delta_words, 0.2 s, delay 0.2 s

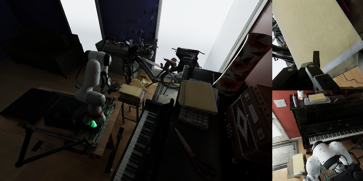R -215 1088 1141, 73 61 31, -56 79 -25, 53. Camera 1102, 0 70 71, 100 0 0

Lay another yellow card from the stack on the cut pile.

R right 1 down 2 away 2 tipaway 1 open 1
